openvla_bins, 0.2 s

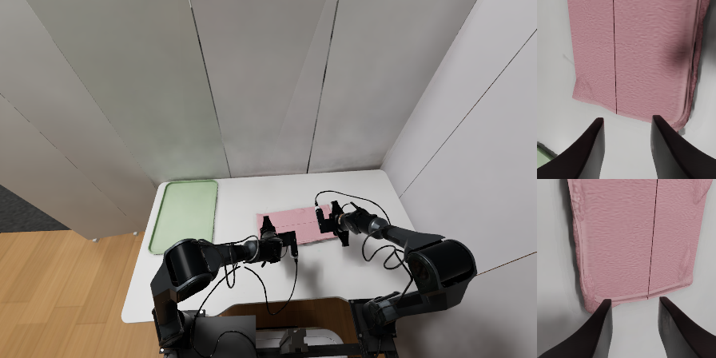R 253 179 886, -6 25 97, -18 -95 24, 33. L 1 218 864, -4 8 100, 15 99 -7, 33. Camera 911, -1 -62 -79

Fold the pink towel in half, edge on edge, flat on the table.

134 126 113 128 132 132 87 115 121 116 128 123 119 88
